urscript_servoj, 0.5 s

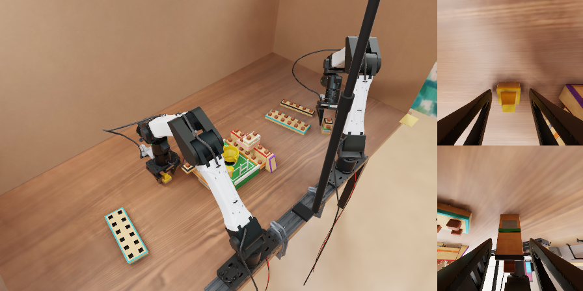R joints -45 118 74 -77 -2 4, 177 -416 49, -32 38 -87, -76 -65 0, 59. L joints -3 130 95 -55 0 -3, 427 236 18, 0 -1 -100, 3 -100 1, 59. Camera -251 601 912, 52 -48 -70, -68 -73 0
servoj([-0.7807, 2.0595, 1.3002, -1.3365, -0.0369, 0.0668]) # right
rq_move(97) # right
servoj([-0.0472, 2.2735, 1.6654, -0.9632, -0.0074, -0.0589]) # left
rq_move(99) # left

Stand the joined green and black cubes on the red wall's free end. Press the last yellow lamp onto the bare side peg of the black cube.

servoj([-0.7760, 2.0547, 1.3093, -1.3467, -0.0359, 0.0693]) # right
rq_move(204) # right
servoj([-0.0464, 2.2652, 1.6740, -0.9728, -0.0077, -0.0569]) # left
rq_move(204) # left
